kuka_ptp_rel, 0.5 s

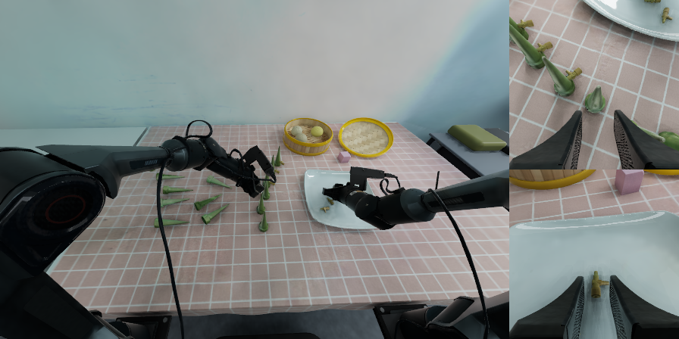R joints 21 99 -28 50 -33 -21, 361 -258 36, 76 -16 -64, -21 -98 -1, 23. L joints -25 106 -68 -50 36 81, 354 25 84, 19 -57 -80, -94 -34 2, 28. Camera 10 49 515, 69 -3 -72, -4 -100 0

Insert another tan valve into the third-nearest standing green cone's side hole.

R: PTP_REL {A1 0.03, A2 2.01, A3 -0.74, A4 0.47, A5 -0.03, A6 -0.65}
R: GRIP(23.3)
L: PTP_REL {A1 -1.31, A2 3.08, A3 -3.31, A4 0.27, A5 -0.26, A6 0.07}
L: GRIP(24.1)
